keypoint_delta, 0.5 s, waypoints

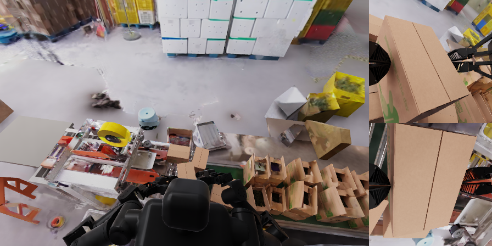R 97 1060 412, -53 76 37, -12 -50 86, 0. L -52 1070 395, 71 51 49, 11 61 -79, 0. Camera 1472, 1 78 63, 100 -1 0

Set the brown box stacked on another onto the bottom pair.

R586491476516502518521502518 L612480518509504477514504477
